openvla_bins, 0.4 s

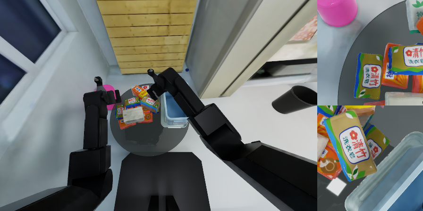R 1 -75 582, -21 26 94, 73 -59 33, 99. L -281 -37 574, -15 -5 99, 96 -22 14, 99. Base. Camera 698, 0 -51 -86

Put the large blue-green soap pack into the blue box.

94 132 140 120 114 94 252 128 128 128 128 128 128 253 128 128 128
